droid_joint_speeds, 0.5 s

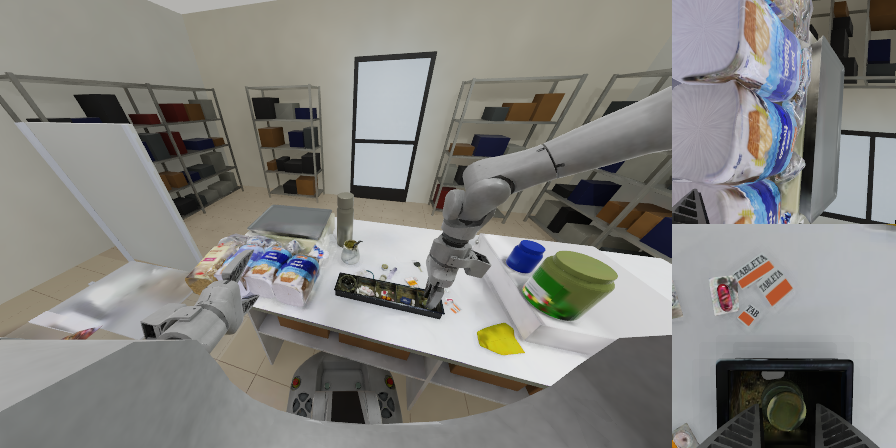R joints 42 -52 -151 -123 -113 49 -21, 147 -268 36, 0 1 -100, -97 26 0, 31. L joints 153 -18 -12 -163 -97 21 25, 121 251 187, 93 -1 -36, 36 1 93, 119. Base. Camera -227 25 568, 84 0 -54, 0 -100 -1

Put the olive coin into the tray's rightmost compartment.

[0.41, -0.03, -0.03, -0.11, 0.00, 0.13, -0.31, 0.75, 0.00, 0.00, 0.00, 0.00, 0.00, 0.00, 0.00, 0.01, 0.000, 0.000, 0.000]
